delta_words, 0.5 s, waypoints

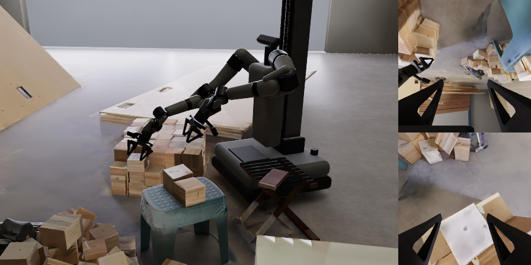R -325 817 1890, -42 78 -46, -77 -4 63, 90. L -55 640 1699, -59 80 -12, 21 1 -98, 89. Camera 1050, 0 34 94, 100 0 0

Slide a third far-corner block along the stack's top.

R left 12 down 6 near 6 tipnear 7 cw 12 close 1 L right 0 tipaway 0 open 1
